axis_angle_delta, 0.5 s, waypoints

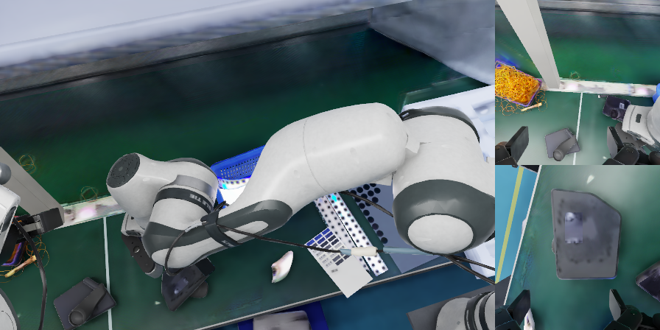R 317 168 88, -24 -22 -95, 89 34 -30, 89. L 350 414 414, 49 -1 -87, 1 -100 2, 89. Camera 37 141 1045, 44 -13 -89, -29 -96 0

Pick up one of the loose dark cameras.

right position: 1.1 1.5 0.0; rotation: 0.19 0.87 -0.46 0.2
